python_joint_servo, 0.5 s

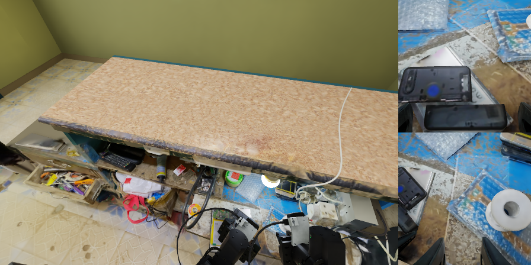R joints -18 32 20 -36 -6 -7, 203 -277 76, 65 -10 -75, -15 -99 0, 31. L joints -58 117 49 33 -1 0, 264 -181 6, 45 -69 -56, -84 -55 0, 88. Camera 128 22 733, 65 -18 -74, -27 -96 0
right.servo_j([-0.309, 0.562, 0.346, -0.636, -0.099, -0.115])
right.gripper.move(0.031)
left.servo_j([-1.006, 2.039, 0.863, 0.581, -0.014, -0.003])
left.gripper.move(0.088)

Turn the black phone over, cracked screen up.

right.gripper.move(0.030)
left.servo_j([-1.056, 1.837, 0.784, 0.446, -0.247, -0.186])
